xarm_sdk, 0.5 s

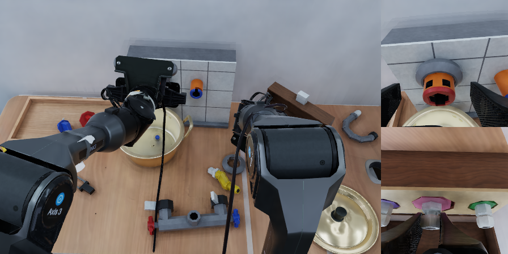R 405 -235 74, 52 -48 -70, 68 74 -1, 22. L 427 82 174, 89 0 -45, -3 -100 -5, 85. Camera -133 -41 702, 64 4 -77, 6 -100 0
right.set_servo_cartesian([404.6, -234.7, 73.8, -179.4, 45.4, 138.0])
right.set_gripper_position(200)
left.set_servo_cartesian([427.0, 82.0, 173.7, -173.4, -62.8, -7.5])
left.set_gripper_position(783)

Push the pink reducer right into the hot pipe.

right.set_servo_cartesian([405.6, -234.4, 90.5, -179.4, 45.4, 138.0])
right.set_gripper_position(0)
left.set_servo_cartesian([402.1, 26.0, 203.2, -112.0, -51.9, -88.8])
left.set_gripper_position(679)
